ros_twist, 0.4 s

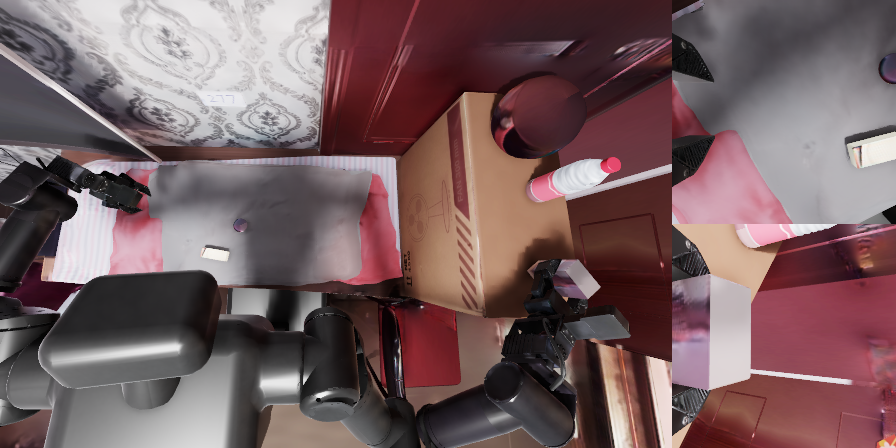R 144 -788 545, 56 -72 -41, -79 -61 0, 76. L 362 377 199, -4 -8 -100, -92 40 0, 49. Camera 146 -196 1165, 16 -8 -98, 2 -100 8

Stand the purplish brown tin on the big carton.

right_twist: {linear: {x: 0.002, y: -0.003, z: 0.014}, angular: {x: -0.03, y: -0.02, z: 0.00}}
right_gripper: {position: 0.103}
left_twist: {linear: {x: 0.000, y: 0.000, z: 0.000}, angular: {x: 0.00, y: 0.00, z: 0.00}}
left_gripper: {position: 0.050}
